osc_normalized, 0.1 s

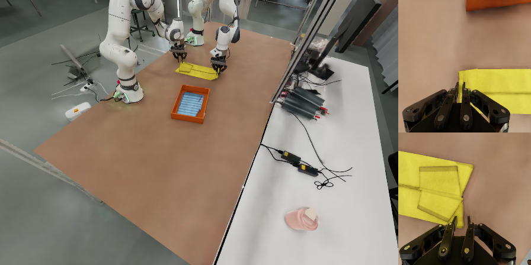R 59 60 23, 0 0 -100, -91 -42 0, 32. L 468 29 58, -1 0 -100, -98 -20 1, 12. Camera 873 -1142 877, -24 53 -81, 88 48 5

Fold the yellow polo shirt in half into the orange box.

[0.007, -0.013, -0.028, 0.000, 0.000, 0.000, 0.26, 0.000, 0.000, 0.000, 0.000, 0.000, 0.000, 0.99]
